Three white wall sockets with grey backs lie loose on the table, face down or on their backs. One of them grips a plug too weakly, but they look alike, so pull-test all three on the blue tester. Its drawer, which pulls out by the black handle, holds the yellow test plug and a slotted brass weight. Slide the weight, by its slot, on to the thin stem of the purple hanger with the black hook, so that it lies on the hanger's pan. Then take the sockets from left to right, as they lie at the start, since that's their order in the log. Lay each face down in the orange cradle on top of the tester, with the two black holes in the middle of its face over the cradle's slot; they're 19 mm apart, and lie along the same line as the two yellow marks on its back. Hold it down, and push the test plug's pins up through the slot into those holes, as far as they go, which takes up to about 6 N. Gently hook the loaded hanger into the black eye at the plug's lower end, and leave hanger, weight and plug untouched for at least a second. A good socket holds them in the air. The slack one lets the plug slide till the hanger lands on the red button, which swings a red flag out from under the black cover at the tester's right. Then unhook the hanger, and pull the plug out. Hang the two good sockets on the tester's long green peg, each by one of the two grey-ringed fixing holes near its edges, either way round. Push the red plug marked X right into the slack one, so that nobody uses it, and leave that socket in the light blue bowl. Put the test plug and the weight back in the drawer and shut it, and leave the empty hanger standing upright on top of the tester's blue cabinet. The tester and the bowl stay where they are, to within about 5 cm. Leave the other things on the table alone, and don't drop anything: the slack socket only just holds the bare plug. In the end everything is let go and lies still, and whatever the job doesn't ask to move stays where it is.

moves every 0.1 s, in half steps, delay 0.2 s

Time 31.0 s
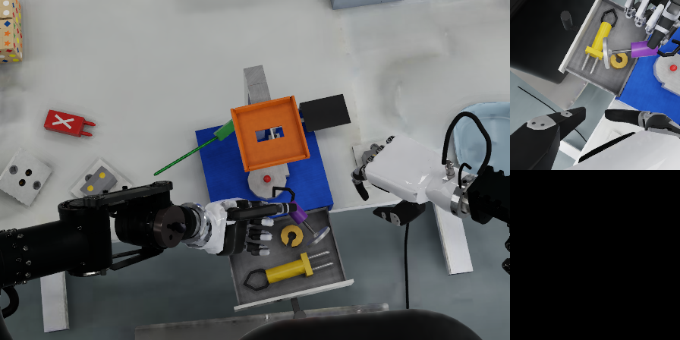C573 R541752313461588474436495577017e623689259 L513764314591503541487597522020e423687278

L498486500534520507490
L498486498534520507490
L498484498534520507490
L498484498532520507490
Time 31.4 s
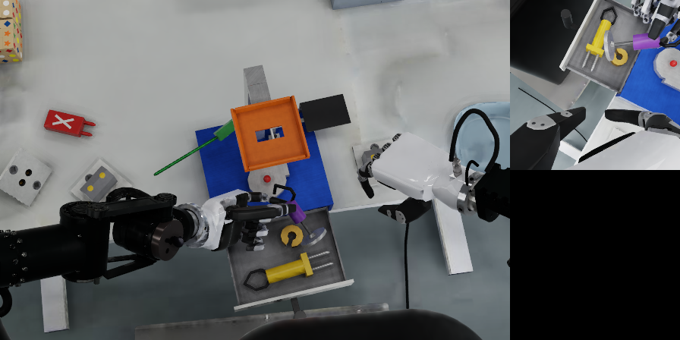C573 R542752313461588474437495577017e623688258 L513762314595500531486590542020e422685279

L498484500532522507490
L498484500531522509490
L500486500531522509490e496492500
L502488502532522507490e496496500
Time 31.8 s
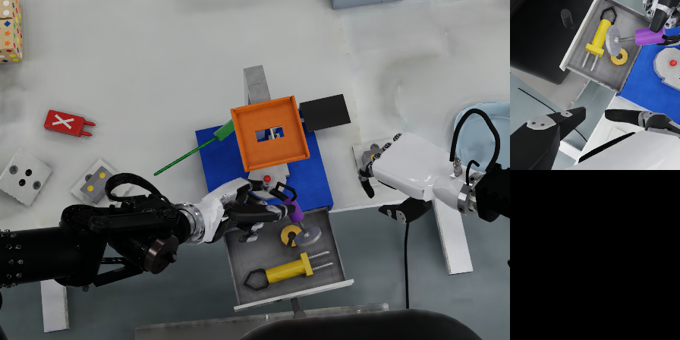C573 R542752313461588474437495577017e623688258 L512759314599500514491575566020e422682279

L504492504530522507490
L506494505530524507490
L509496507530526507490
L507500507529524509490
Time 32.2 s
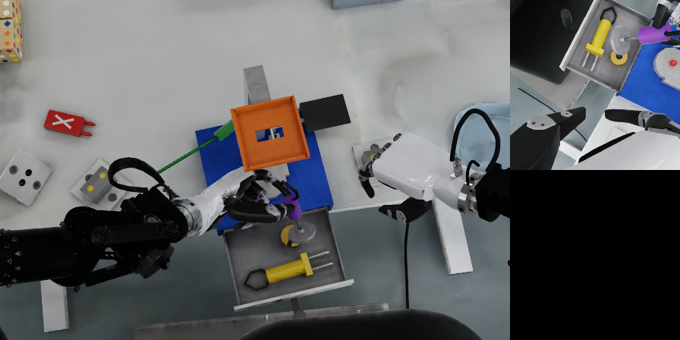C573 R542752313461588474437495577017e623688258 L513757314600503500498560580020e422681280

L509502509530524507490
L513504513530524507490
L513508515530526507490
L515508515530526507490
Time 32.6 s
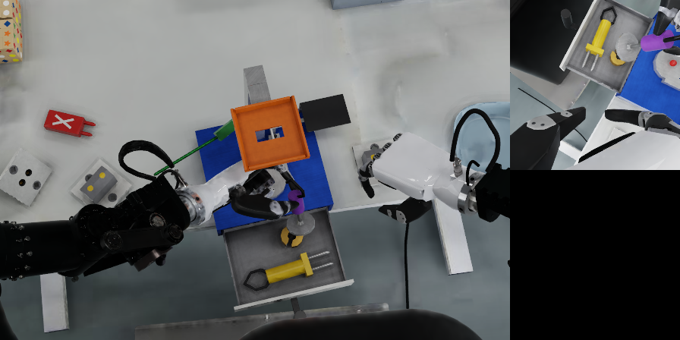C573 R542752313461588474437495577017e623688258 L515758316598512483512539591020e426680281

L509506509516514503490e508512501
L509506507514512503490e506514501
L509510509516514503490
L511510511518516504490
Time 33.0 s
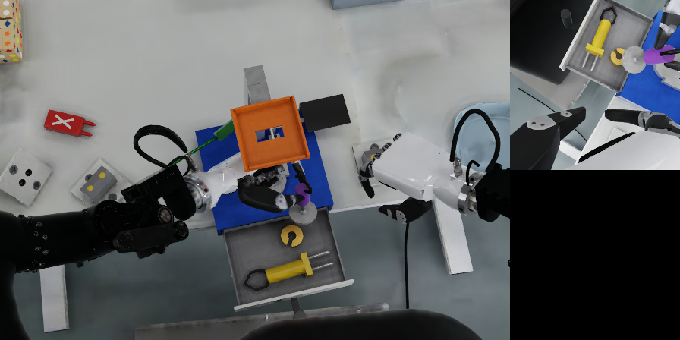C573 R542752313461588474437495577017e623688258 L517759319595518473522527594020e429682282

L508508505510510503490
L508508505510508501490
L508508505512510501490
L508510505510510503490
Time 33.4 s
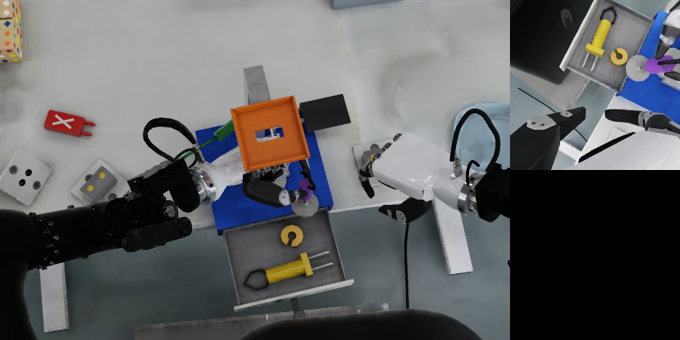C573 R542752313461588474437495577017e623688258 L518761321592523467529518594020e432683283

L508508505510510503490
L508506503510510501490
L506506503508508501490
L504506500
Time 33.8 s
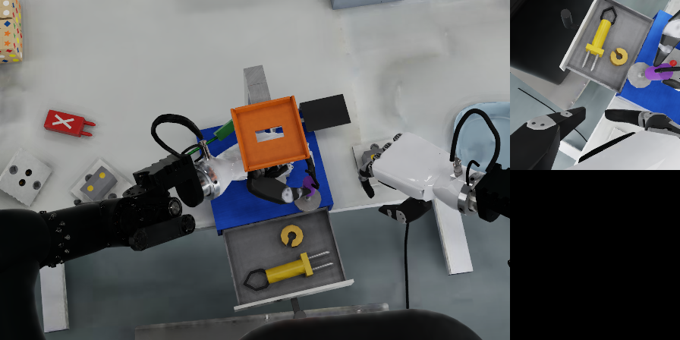C573 R542752313461588474437495577017e623688258 L520762322589527464535511593020e435685283

L504506500504504502490
L504506500506506503490
L506506503506508501490e500516496
L506506505506506501490e500518496
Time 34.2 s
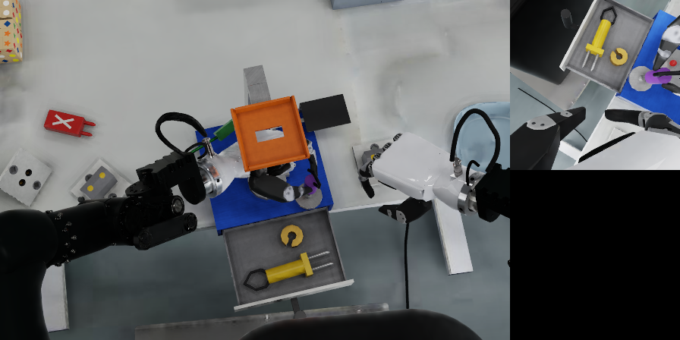C573 R542752313461588474437495577017e623688258 L520763323588529462538508592020e436686283

L506506505506504501490
L506506505506506501490
L506506505506508501490
L506506503506506503490
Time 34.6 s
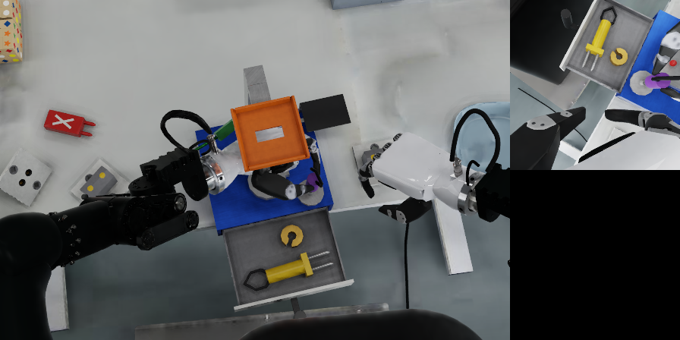C573 R542752313461588474437495577017e623688258 L522764324586531460542503591020e437689283

L506506501508506503490
L504504500506504501490
hold
hold
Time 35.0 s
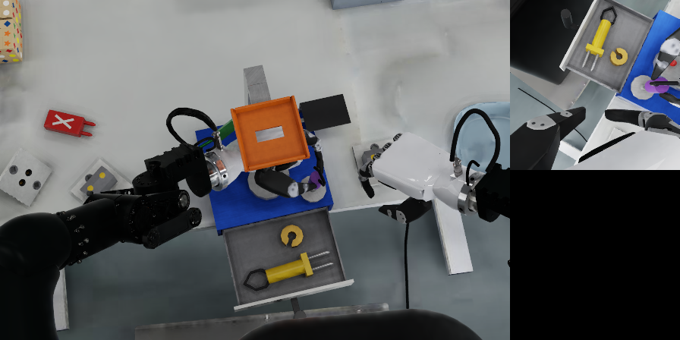C573 R542752313461588474437495577017e623688258 L522765325584534458544500590020e439690283

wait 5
L500506500
L500512498
L502516496498500500490
L502516498
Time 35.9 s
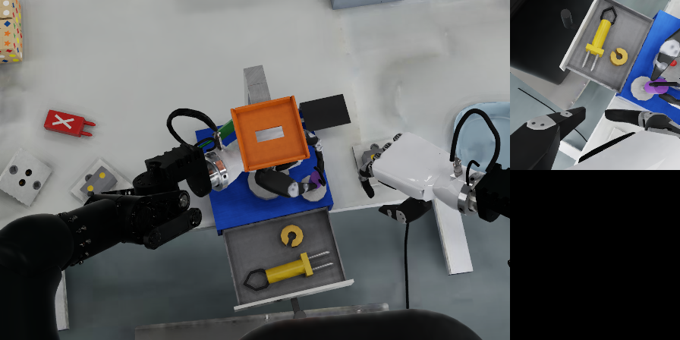C573 R542752313461588474437495577017e623688258 L523766325584534458545499589020e439691283

L502516498498500498490
L500510498e495520492
L500504498e491514493
hold
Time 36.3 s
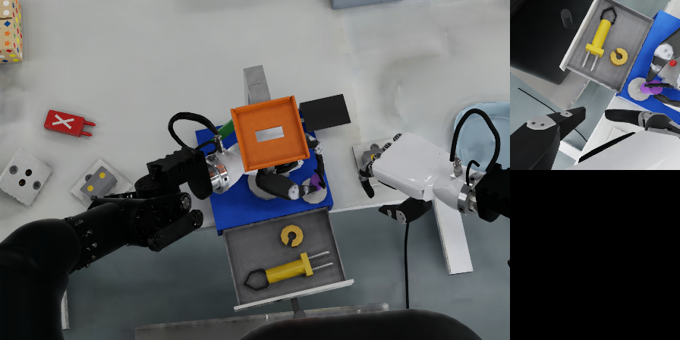C573 R542752313461588474437495577017e623688258 L523769325584533458545499589020e440694282

hold
hold
hold
L498502500500500500522
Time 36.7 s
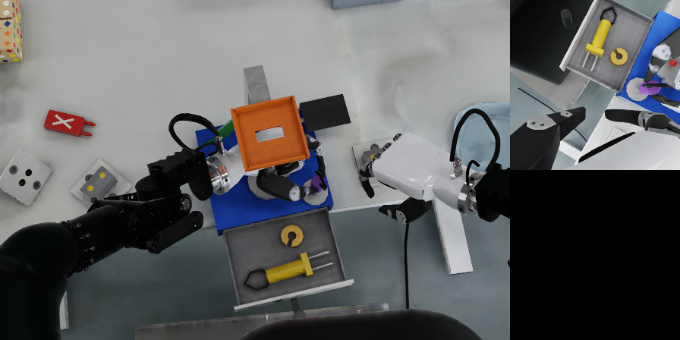C573 R542752313461588474437495577017e623688258 L523769325584533458545499589020e439695281

L498502500500500500522
L498502500500500500514
L500500500500500500505
hold
